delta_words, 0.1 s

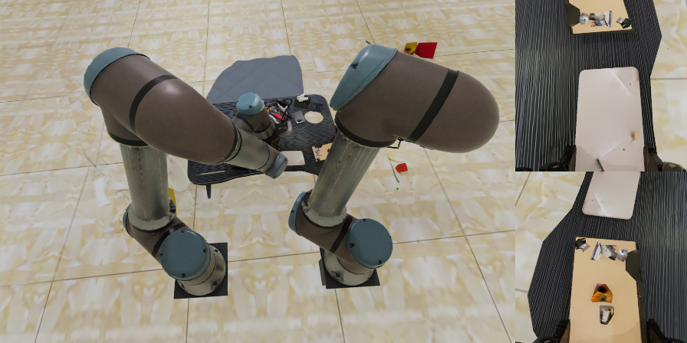R 291 909 609, -35 93 -7, -24 -2 97, 71. L 66 916 572, 34 94 -3, 3 -4 -100, 63. Camera 930, -2 87 49, 100 2 0

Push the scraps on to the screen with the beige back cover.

R left 22 down 10 near 1 tipaway 0 close 10 L close 10
